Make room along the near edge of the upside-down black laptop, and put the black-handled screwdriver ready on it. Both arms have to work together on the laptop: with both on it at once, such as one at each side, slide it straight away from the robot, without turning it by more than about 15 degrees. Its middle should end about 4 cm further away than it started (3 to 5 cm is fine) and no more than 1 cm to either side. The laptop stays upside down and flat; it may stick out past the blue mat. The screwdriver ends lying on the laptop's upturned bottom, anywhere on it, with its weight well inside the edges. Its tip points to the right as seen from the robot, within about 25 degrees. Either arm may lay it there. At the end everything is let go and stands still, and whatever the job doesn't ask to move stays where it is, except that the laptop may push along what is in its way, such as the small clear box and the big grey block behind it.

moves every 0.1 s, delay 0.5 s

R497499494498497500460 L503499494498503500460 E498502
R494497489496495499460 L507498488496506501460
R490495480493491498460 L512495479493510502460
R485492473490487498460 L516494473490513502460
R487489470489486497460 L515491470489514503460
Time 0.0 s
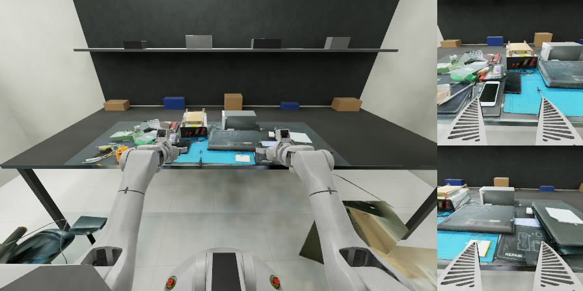C530 R564615437498545589600498503119e557592281 L444614436495545589600502504119e438591279 E500530

R488487470489486497460 L515489469489515503460
R488487469489486497473 L514489468489515503473
R489487469489487497492 L512489469489514503490
R500492475491491496500e582463516 L501493477492509505500e437443510
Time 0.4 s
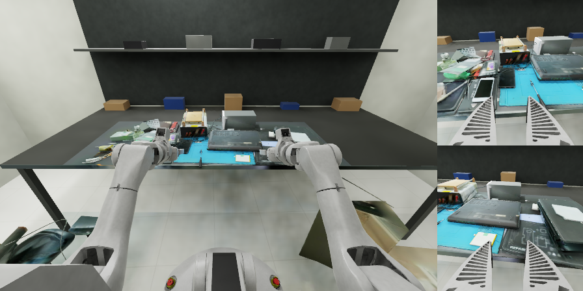C530 R560614429489554584599497515043e564591282 L449614428506553584600503491045e432588280 E500530

R502493466486493495500e577451522 L500493469487507505500e443432516
R502491459482494494500e571440527 L501492462484507505500e450421521
R504490463484496495500e558443525 L499491466485505505500e462428520
R507488460481500495500e544442530 L496489463482500505500e475430526
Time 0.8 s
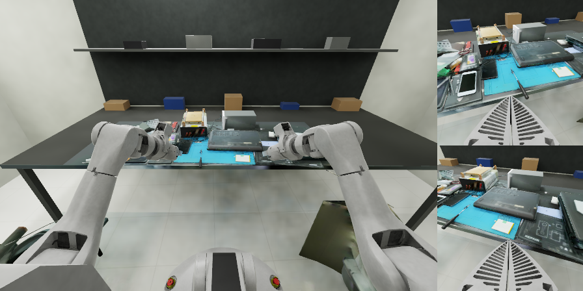C530 R552611420475563574595499533000e579587288 L459611418521563575596502472000e418578283 E500530

R507486458478504494500e530442533 L496487461479496505500e489434531
R506486458476509494500e536427531 L499487461478492505500e492420533
R505485460476512494500e541410529 L500486462477489505500e494400532
R515483473481513495500e536420521 L490484475483489505500e494413523
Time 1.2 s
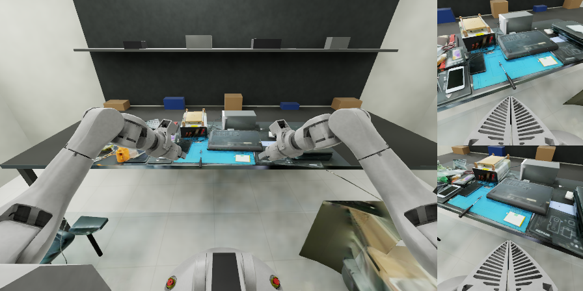C530 R546611410471572563591501541000e595577294 L465611408526573564593500462000e405562288 E500530

R526480482484517495500e532415518 L480480484485485505500e499409518
R523476492488517495500e520422515 L482477495490485504500e506419514
R511474500493513497500e509438512 L492475502494488502500e510438510
R504473506497509498500e501451511 L497474505497491502500
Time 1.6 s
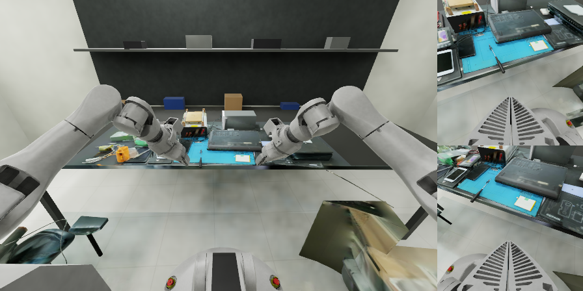C530 R540612397474585546591505542000e604560301 L472612395524585546593495463000e401542296 E500530

R498480503497506499500 L502483502497493502500
R496486501497505499500 L504490499496495501500
R497492499497504499500 L503490500497496501500
R497492499498504499500 L502493498497496501500
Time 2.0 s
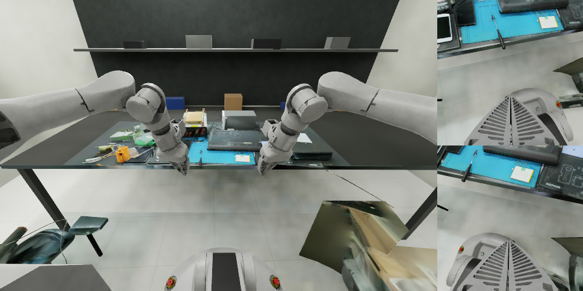C530 R545612387487595529597506524000e611538307 L468611386513594530598493479000e403516303 E500530

R497494498498504499500 L503494498498496501500
R497494499498503500500 L502494498498497501500
R497494499497503500500 L502495497497497501500
R499497499e496486503 L501496500
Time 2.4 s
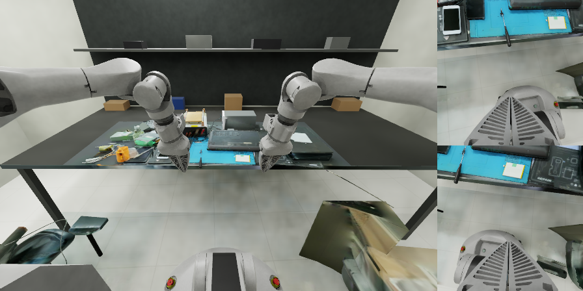C530 R545608385490597524598506516000e611526310 L468608384509596525599494487000e407505306 E500530

R499495502 L501496503
R498495503
R498498501
hold
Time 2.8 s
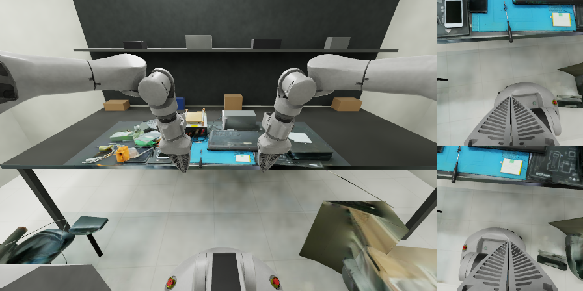C530 R544608383492598520599506511000e609521312 L469607382507598520600495492000e410500307 E500530

hold
hold
hold
hold
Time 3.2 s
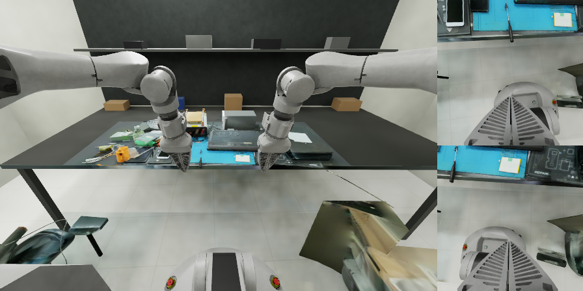C530 R544607384493598520599505511000e608518313 L469606382507598520600495493000e412498308 E500530

B505498501
B509497501
B514495500
B518493500
B520492500
B521492500
B521491500
B521491500
B521491500
B521491500
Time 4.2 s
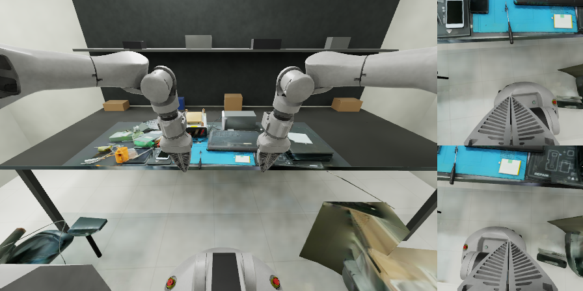C530 R545612390493598520599506509000e608524317 L470612390507598520599495491000e412504317 E500530

B521492500
B521492500
B521492500
B521492500
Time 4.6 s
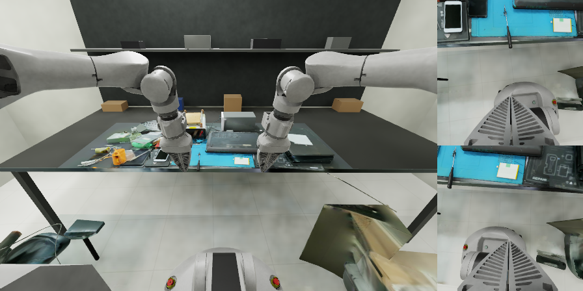C530 R546609389493598520599506509000e609521316 L472609389507598520599495491000e413501315 E500530

B521491500
B521491500
B521491500
B521491500
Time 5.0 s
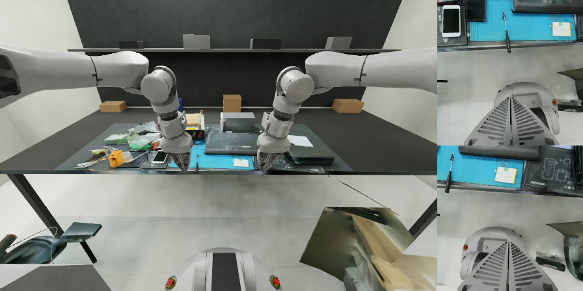C529 R544601391492598520599506512000e609512321 L469601389506598520600495494000e413492314 E500530

B521491500
B521492500
B521492500
B521492500
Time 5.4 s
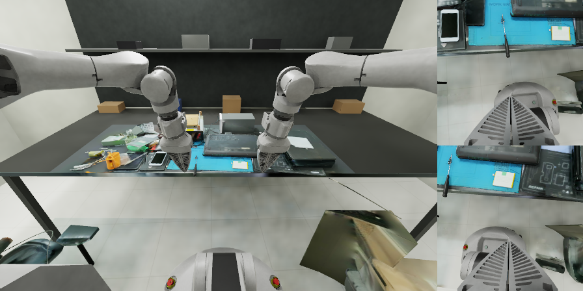C530 R543605388493598520599506509000e606516315 L468604388507598520599495491000e409496315 E500530

B521491500
B521491500
B521491500
B521491500
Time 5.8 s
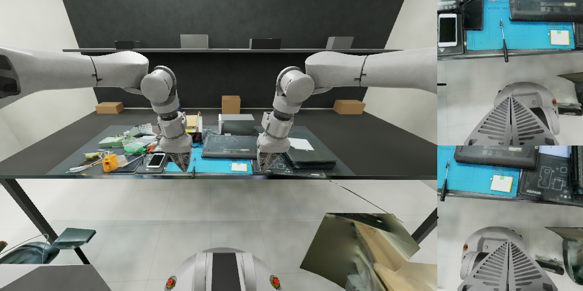C531 R543610386493598520599506509000e606521314 L468610386507598520599495491000e409501313 E500530

B521492500
B521492500
B521492500
B521491500
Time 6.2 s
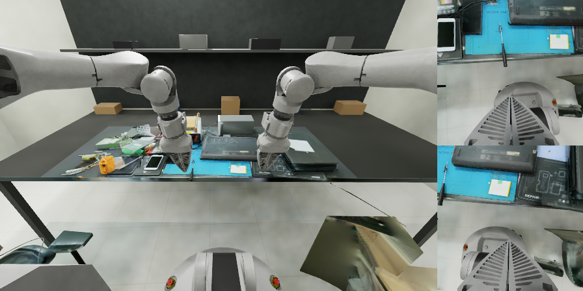C530 R542606387492598520599506510000e606517315 L467605386506598520600495492000e409497312 E500530

B521491500
B521491500
B521491500
B521491500
